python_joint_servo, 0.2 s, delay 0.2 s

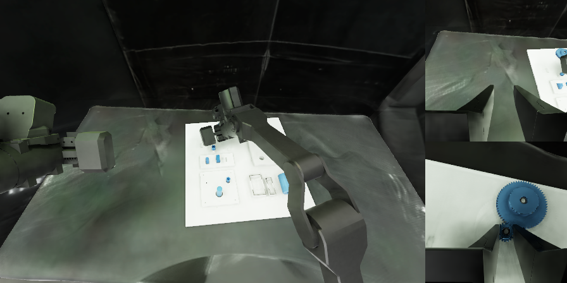R joints 21 143 120 -33 0 0, 575 -30 32, 53 21 -82, 36 -93 0, 12. L joints 1 70 73 -45 1 -1, 352 253 267, 75 0 -66, 2 -100 2, 21. Camera 153 -3 551, 59 2 -81, 2 -100 -1
right.servo_j([0.364, 2.489, 2.094, -0.571, -0.002, 0.003])
right.gripper.move(0.012)
left.servo_j([0.022, 1.225, 1.278, -0.779, 0.021, -0.019])
left.gripper.move(0.021)

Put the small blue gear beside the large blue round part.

right.servo_j([0.363, 2.490, 2.089, -0.566, -0.001, 0.003])
right.gripper.move(0.024)
